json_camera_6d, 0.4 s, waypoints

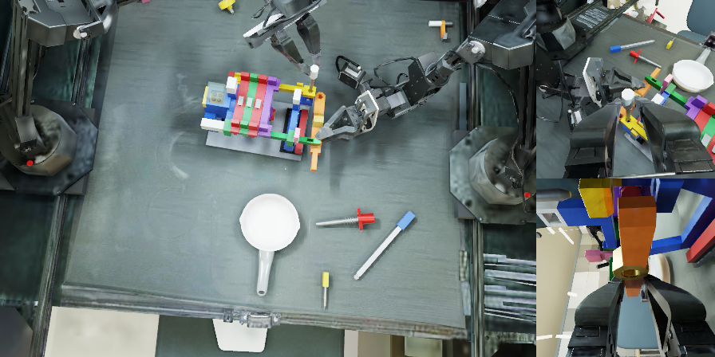R 102 -83 983, -91 40 -9, 0 22 97, 18. L 76 -200 888, 50 81 32, -82 56 -13, 14. Camera 1031, 0 -23 -97
{"right": {"position": [0.102, -0.083, 0.983], "rotation": [-0.409, -0.889, 0.204, 0.000, 0.223, 0.975], "gripper": 0.018}, "left": {"position": [0.076, -0.200, 0.888], "rotation": [0.278, 0.198, -0.940, -0.821, 0.556, -0.126], "gripper": 0.014}}

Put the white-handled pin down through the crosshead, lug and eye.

{"right": {"position": [0.088, -0.087, 0.986], "rotation": [-0.414, -0.886, 0.209, 0.004, 0.228, 0.974], "gripper": 0.000}, "left": {"position": [0.076, -0.201, 0.887], "rotation": [0.277, 0.203, -0.939, -0.821, 0.558, -0.122], "gripper": 0.000}}
